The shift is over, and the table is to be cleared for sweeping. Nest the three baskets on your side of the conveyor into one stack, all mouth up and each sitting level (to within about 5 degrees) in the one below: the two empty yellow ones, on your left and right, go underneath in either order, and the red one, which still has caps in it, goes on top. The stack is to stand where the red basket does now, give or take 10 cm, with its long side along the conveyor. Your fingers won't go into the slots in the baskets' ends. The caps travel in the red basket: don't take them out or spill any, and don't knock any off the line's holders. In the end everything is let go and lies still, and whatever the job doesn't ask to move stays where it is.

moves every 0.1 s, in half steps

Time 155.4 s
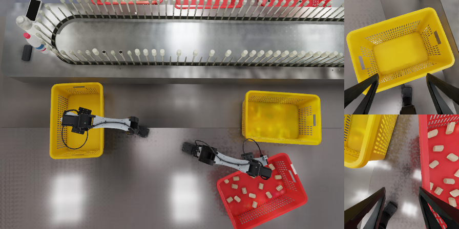C582 R627830223529594518528510404067 L370805285454588514528500596098

R528472594508454488500
R526474597508454488500
R524474597508454488500
R522472598507456486500
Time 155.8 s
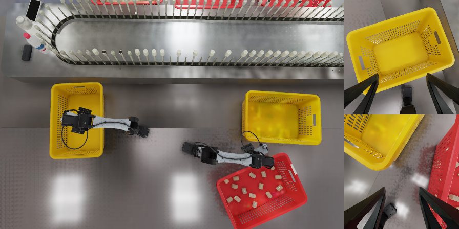C582 R629830239524593526552510415067 L370805285454588514528500596098

R524472597507456484500
R524472599507456482500
R524472599509456482500
R522472600509456482500
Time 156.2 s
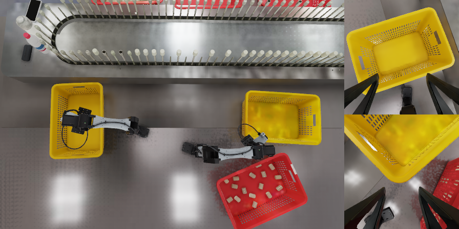C582 R630830254521593531570508429067 L370805285454588514528500596098

R520472600509458482500
R519474600509458482500
R515474601508458480500
R513474602510458480500
